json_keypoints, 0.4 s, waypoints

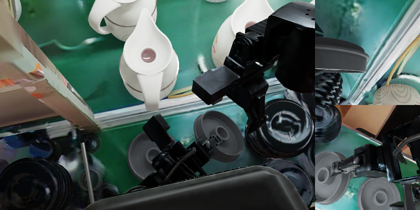R 260 -182 228, -48 16 -86, 82 44 -37, 96. L 224 -143 95, 28 -55 -79, 37 -70 62, 48. Camera 149 9 938, 24 -5 -97, -20 -98 0
{"right": {"points": [317.7, -201.6, 332.1, 213.1, -207.9, 249.9, 307.8, -156.8, 207.0]}, "left": {"points": [190.9, -76.9, 188.9, 237.0, -166.7, 115.6, 211.9, -119.2, 73.5]}}

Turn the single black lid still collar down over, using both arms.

{"right": {"points": [317.3, -201.5, 331.8, 228.7, -199.0, 242.5, 290.8, -165.5, 214.2]}, "left": {"points": [182.8, -61.3, 171.4, 230.4, -155.7, 101.0, 200.1, -96.5, 50.6]}}
